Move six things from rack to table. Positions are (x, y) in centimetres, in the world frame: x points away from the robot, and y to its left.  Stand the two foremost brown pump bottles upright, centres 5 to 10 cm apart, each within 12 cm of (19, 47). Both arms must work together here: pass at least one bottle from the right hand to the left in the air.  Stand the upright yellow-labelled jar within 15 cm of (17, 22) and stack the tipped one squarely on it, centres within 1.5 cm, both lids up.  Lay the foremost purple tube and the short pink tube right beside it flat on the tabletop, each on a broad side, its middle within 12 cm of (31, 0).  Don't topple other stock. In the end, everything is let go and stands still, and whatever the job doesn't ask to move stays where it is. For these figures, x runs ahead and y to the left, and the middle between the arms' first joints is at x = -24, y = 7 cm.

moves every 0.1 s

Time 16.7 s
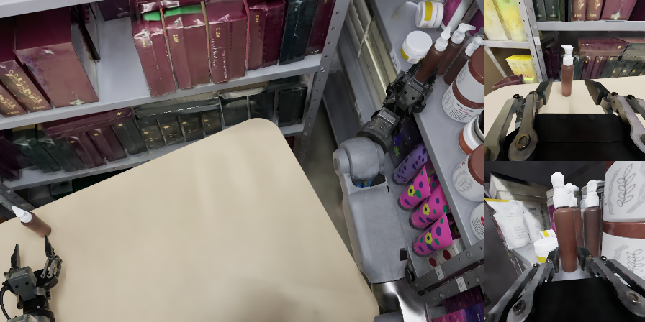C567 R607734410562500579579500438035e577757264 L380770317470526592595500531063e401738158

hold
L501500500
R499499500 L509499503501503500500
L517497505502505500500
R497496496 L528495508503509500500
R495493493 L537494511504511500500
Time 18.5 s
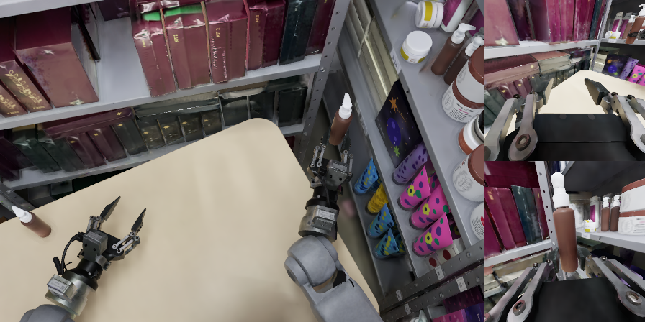C567 R548737370522499598598501478035e581763225 L441755334545517587589501454063e382739181

R431519474499480500490 L537482514498520503500
R429520479499478499490 L537482515498519503500
R428520482500477499490 L537482515498519502500
R429520483500477499490 L537481515498520502500
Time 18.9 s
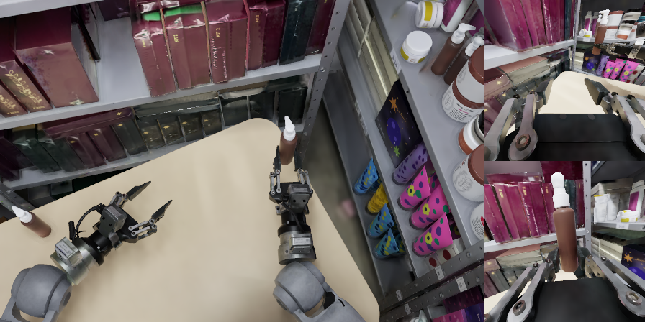C567 R519745362491500600600501509035e586761220 L457749339568522570572501430063e377740201

R429522484500477499490e504498503 L536483516498519502500
R429522485500478499490e500501507 L536483517499518501500
R438520487499481500490 L536489518499514501500
R445516489500483500490 L535494520499511502500
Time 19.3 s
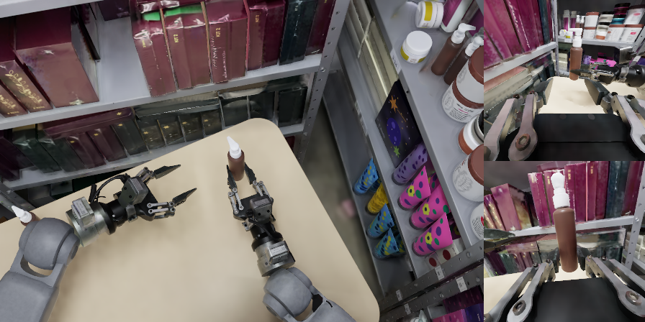C567 R491753355462500592592501538035e587761223 L473744345582525552554500416063e379743222

R462510493500488500490 L535501518499507501500
R475508496500492500490 L531505519500503500500
R489502499501496500490 L525508515
R497501500 L520506513
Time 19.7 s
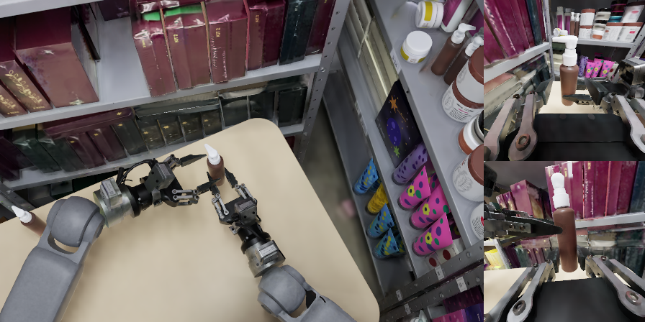C567 R483755354453500588588501547035e586761226 L485745351584525548550500413063e385746234

L512504509
L507502506
L502502504e497496505
L500501502e496495504
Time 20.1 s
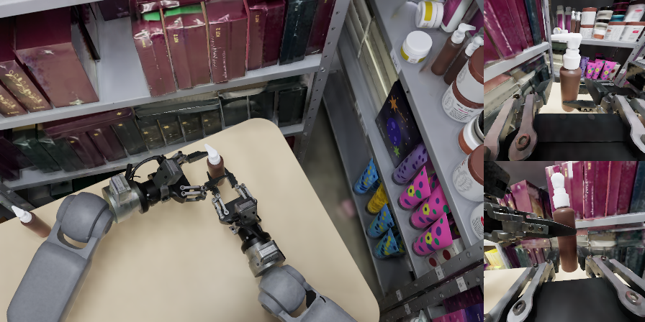C567 R483755354453500588588500547035e586761226 L488746353584525548550500413063e386746237

hold
hold
hold
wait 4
L501500500500500500460
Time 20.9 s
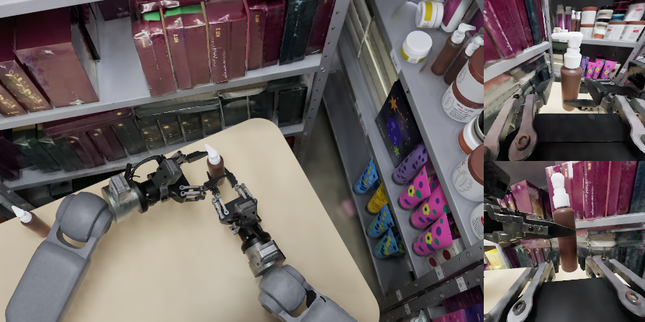C567 R483755354453500588588500547035e586761226 L487746353584525548550500413058e386746237

L501500500500500500460
L501499499500500500460
L501499499500500500462
L501499499500500500462
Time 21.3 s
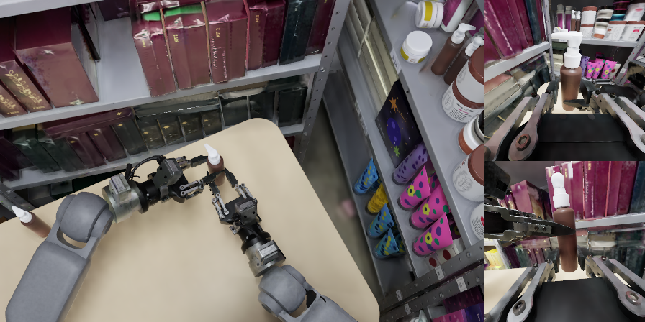C567 R483755354453500588588500547035e586761226 L487746353584525548550500413038e386746237

L501499499500500500462e497496501
Le497496501
hold
hold
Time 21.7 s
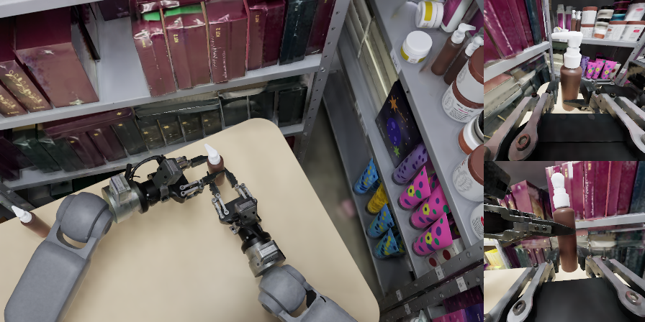C567 R483755354453500588588500547035e586761226 L487746353584525548550500413038e385745237

hold
R500500500499500500540
R500500500499500500540
R500500500500500500538
R500501500500500500521
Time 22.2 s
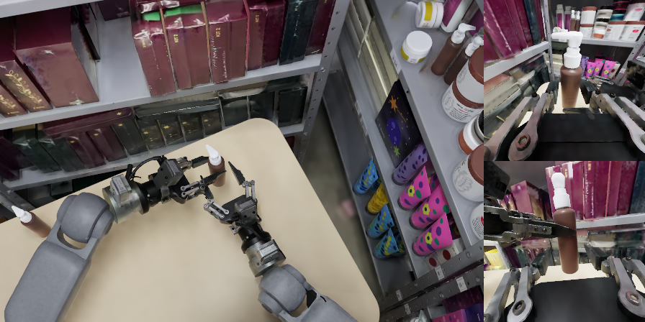C567 R483755354453500588588500547072e586761226 L488746352584525548550500413038e385745237

R500501500500500500507
hold
hold
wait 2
R501501498
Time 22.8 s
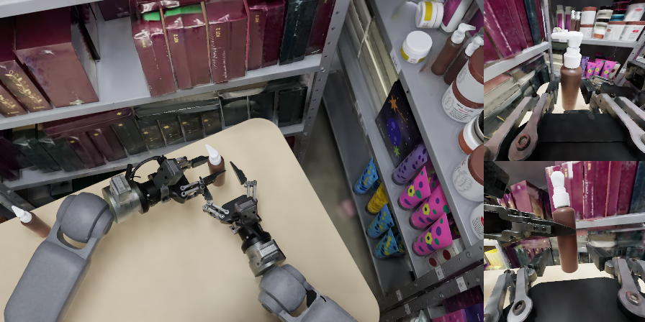C567 R483755354453500588588500547076e587761226 L488746352584525548550500413038e385745237

R501500497
R506501489 L498501500
R511499482 L496501499
R525498482500505500500 L487501494500499500490
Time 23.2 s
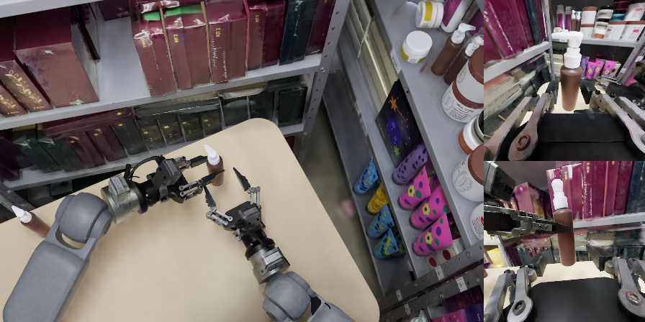C567 R486755350454500589589500546076e589759222 L486746352584525549550500413038e383744235

R535495486500509500500 L480502490500497500490
R547492498499515500500 L465505486499491500490
R557489510499520500500 L455507484499485500490e479490449
R563485520500523500500 L446512484500478501490e482489436
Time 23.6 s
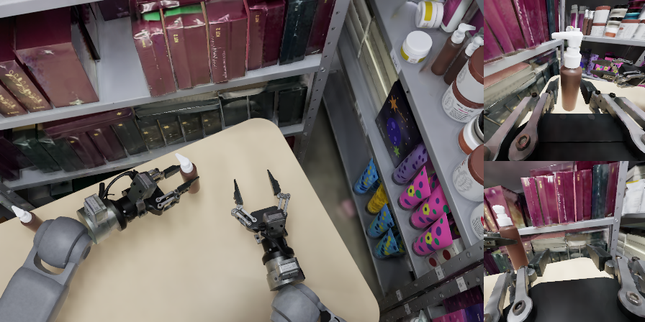C567 R506752351476501597597500524076e590758215 L469749349573526563565500424038e378742220

R566484525500525500500 L444514484500473500490
R568482527501526500500e465517497 L443515482500470499490
R567480528501527501500e461519505 L441516483500469500490
R567484531500527501500 L441516483499469500490
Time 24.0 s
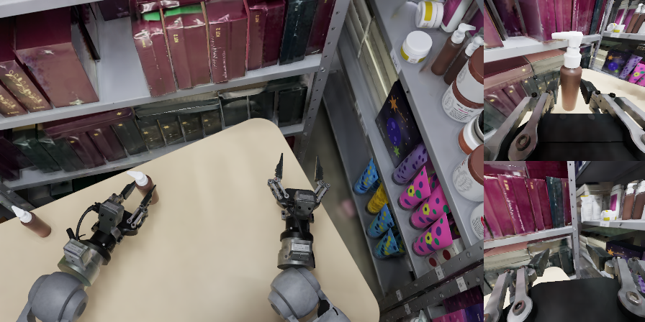C567 R534746361513501599599499487076e578763216 L443755344538526589592501460038e378740196

R564482534500525501500 L441516484499469500490
R560483541499524502500 L442515485500469499490e532517462
R556483547499523502500 L441516486500470499490e538522470
R550483553498522503500e476500576 L442518486500474499490
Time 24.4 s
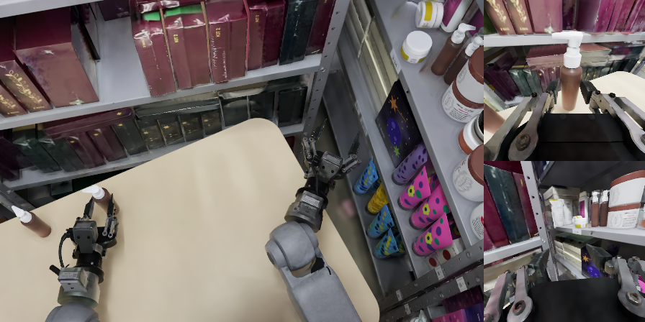C567 R558742377545505589589500455076e563768234 L418761339497525597600500503038e389745182

R548484557497521503500e482490583 L444520487499477500490
R546479560498520501500 L449523488499482500490
R546483559498521502500 L455523489500487500490
R540487553498519503500e482468574 L464523491499491501490
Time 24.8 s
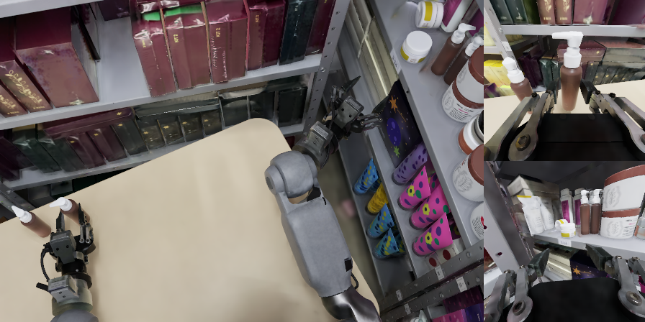C567 R576736399568510572573501431076e555761264 L399769335475525593597500526038e395748177

R536488547498516503500e490464566 L474523493499494501490
R526489534498511501500 L487518496500497500490
R518493522498507501500 L494516497
R507498510499503501500 L499510499
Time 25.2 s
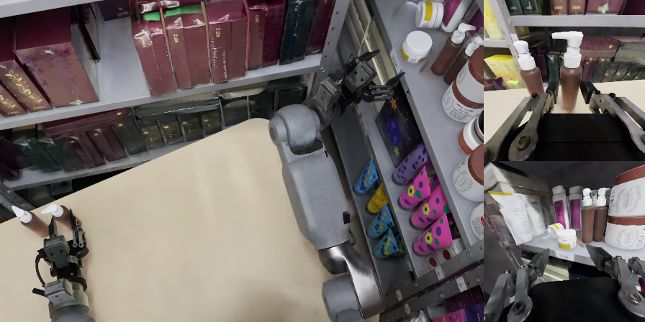C567 R585733411578512562562500422076e552751281 L394775334471525592595500530038e397748176

R503499503 L501508499
Re505497503 L501504499
Re505498502 L501502500
Le505503499
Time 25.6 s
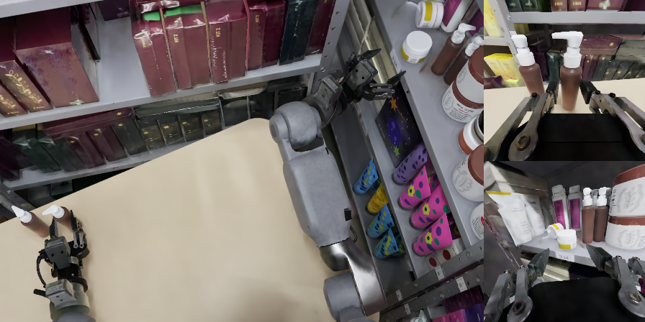C567 R586733412578513562562500422076e553750282 L394776334471526592595500530038e397749176

hold
hold
hold
hold
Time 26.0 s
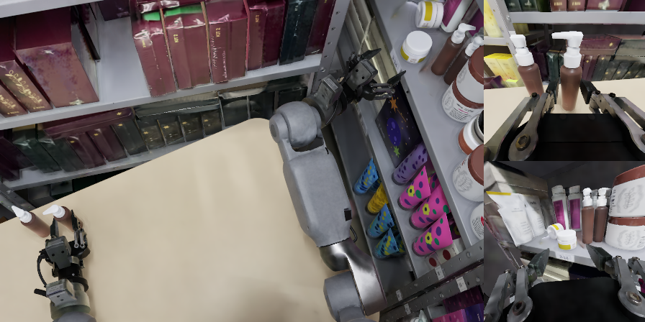C567 R586733412578513562562500422076e553750283 L394776334471526592595500530038e398749176

hold
hold
hold
R505502504499501501500 L500501499500500500526
R510503507498501502500 L500500499500500500526
